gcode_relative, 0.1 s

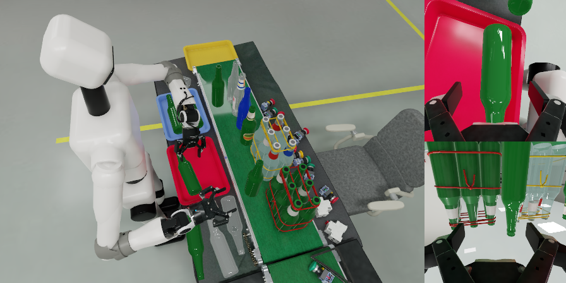R 387 -304 230, 98 20 0, -20 98 0, 88. L 272 -37 116, -16 -56 -82, -92 -21 32, 88. Camera 227 -661 1215, 13 53 -84, 97 -23 0

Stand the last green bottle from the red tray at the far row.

T1 G91 G1 X0.0 Y0.0 Z0.0 A0.0 B0.0 C0.0 S88.4
T2 G91 G1 X-2.4 Y-1.9 Z-5.5 A0.3 B-0.4 C-0.5 S88.4
